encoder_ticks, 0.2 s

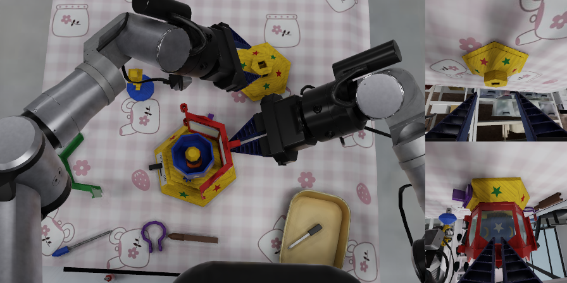R joints -40 -35 23 -85 -94 82 16, 340 -18 113, -17 75 -64, -98 -22 0, 11. L joints -74 29 -66 -52 104 45 -41, 519 -50 71, 18 -59 -79, 95 30 0, 62. Camera 162 15 968, 21 1 -98, 3 -100 0
1596,1651,2313,1085,977,2983,2226,11,1211,2380,1302,1457,3229,2565,1587,62

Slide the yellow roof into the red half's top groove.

1595,1651,2313,1085,977,2983,2226,0,1212,2370,1304,1472,3232,2564,1597,62
